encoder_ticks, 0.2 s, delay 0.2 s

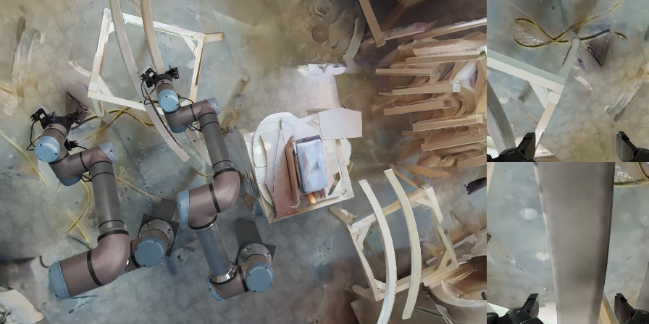R joints 123 -21 58 -156 -87 2, 703 400 422, 39 31 -87, -54 84 5, 85. L joints 126 -74 113 -153 -94 10, 441 676 644, 38 17 -91, -42 91 0, 88. Camera 612 158 2325, -11 -12 -99, 27 -96 8
3444,1809,2708,270,1058,2069,85,3476,1206,3335,308,976,2164,88

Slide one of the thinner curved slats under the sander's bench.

3429,1682,2803,301,1066,2057,87,3476,1206,3335,308,976,2164,88
